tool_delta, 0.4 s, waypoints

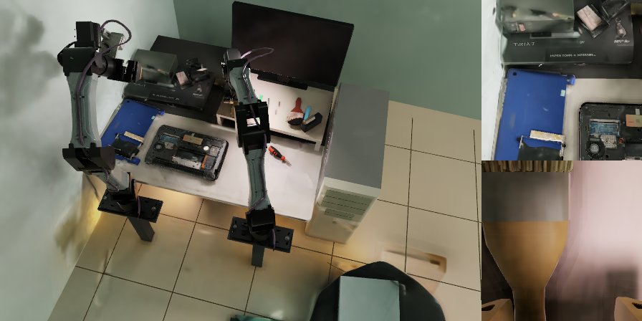R -4 1181 951, 7 97 24, 99 -4 -13, 52. L -365 909 854, 16 78 60, 97 -2 -23, 94. Camera 1284, 0 86 51, 100 0 0

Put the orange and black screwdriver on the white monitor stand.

R421591457521505442492 L500500500
